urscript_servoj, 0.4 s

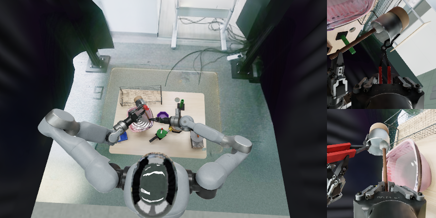R joints -18 47 -54 101 123 -22 4, 408 94 218, 17 88 -44, 19 -47 -86, 9. L joints -43 -38 145 -122 149 27 59, 455 131 323, 77 -62 -18, 59 56 58, 28. Camera 13 -20 1427, 37 1 -93, 5 -100 1
servoj([-0.3153, 0.8122, -0.9370, 1.7691, 2.1423, -0.3757, 0.0689]) # right
rq_move(232) # right
servoj([-0.7565, -0.6590, 2.5381, -2.1313, 2.5995, 0.4663, 1.0255]) # left
rq_move(185) # left

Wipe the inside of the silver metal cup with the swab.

servoj([-0.3173, 0.8062, -0.9388, 1.7772, 2.1455, -0.3766, 0.0732]) # right
rq_move(255) # right
servoj([-0.7576, -0.6589, 2.5385, -2.1304, 2.5995, 0.4661, 1.0255]) # left
rq_move(255) # left
